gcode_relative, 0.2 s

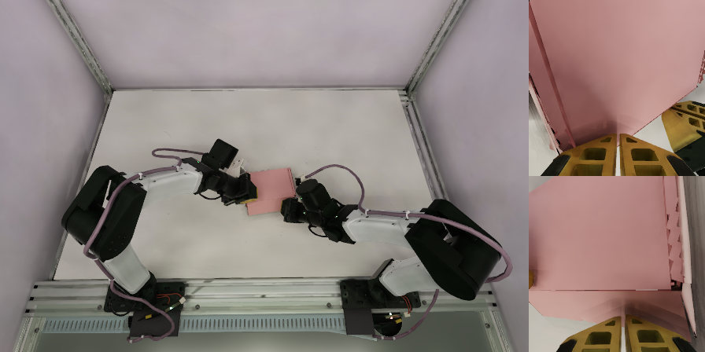R 243 -71 33, 48 50 -72, 12 -85 -51, 0. L 265 22 52, 2 -64 -77, 3 -76 64, 0. Camera -112 -3 852, 49 -1 -87, -1 -100 0

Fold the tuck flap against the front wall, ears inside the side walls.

G4 P0
